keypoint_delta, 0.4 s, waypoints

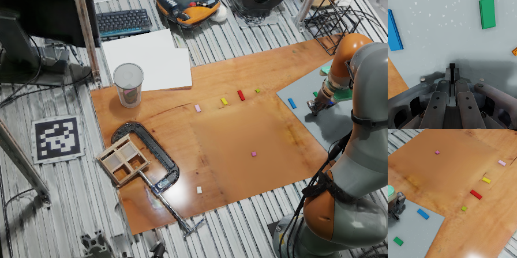R 630 1326 776, 0 100 0, 97 0 23, 6. Camera 1345, 9 89 45, 99 -10 0

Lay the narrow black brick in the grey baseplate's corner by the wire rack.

R500470501506501500494501498
